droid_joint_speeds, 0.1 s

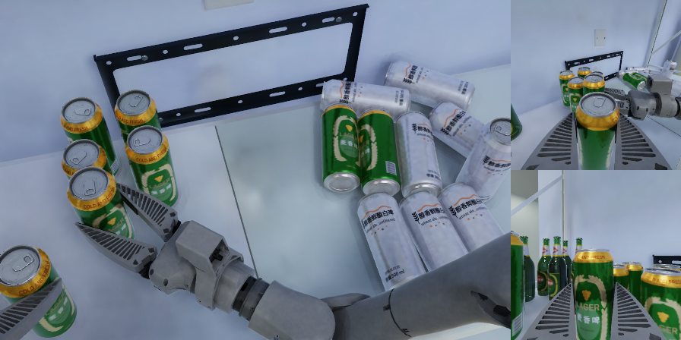R joints -23 -6 -139 -73 60 57 -31, 420 298 130, 42 91 7, 91 -42 1, 69. L joints 155 0 -52 -146 -32 14 -48, 283 345 186, 86 -32 -40, -34 -94 2, 70. Camera 24 36 826, 57 6 -82, 10 -100 0

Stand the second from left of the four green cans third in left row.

[-0.13, 0.01, 0.12, 0.07, -0.14, -0.06, -0.03, 0.52, 0.00, 0.00, 0.00, 0.00, 0.00, 0.00, 0.00, 0.75]
